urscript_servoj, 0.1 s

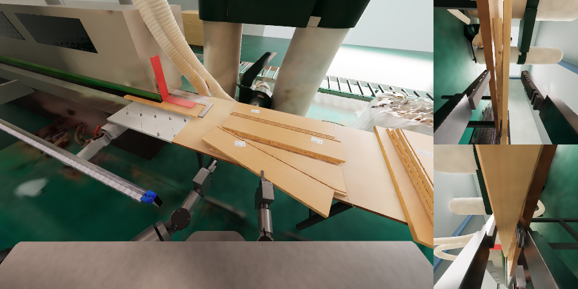R joints 90 -103 40 57 -110 -66 25, 427 -224 28, 99 -16 -1, -1 0 -100, 18. L joints -78 -115 136 -73 -45 -22 -20, 480 9 27, 88 -48 1, -1 1 100, 40. Torso joints 43. Base. Camera 84 2 629, 67 -1 -74, 0 -100 1
servoj([1.5692, -1.8009, 0.7014, 0.9875, -1.9174, -1.1474, 0.4375]) # right
rq_move(196) # right
servoj([-1.3537, -2.0004, 2.3752, -1.2744, -0.7813, -0.3791, -0.3563]) # left
rq_move(123) # left
set_torso([0.043])
set_base([0.000, 0.000, 0.0000])

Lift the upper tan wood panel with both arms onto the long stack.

servoj([1.5583, -1.7718, 0.6990, 1.0310, -1.9117, -1.1109, 0.4314]) # right
rq_move(255) # right
rq_move(125) # left
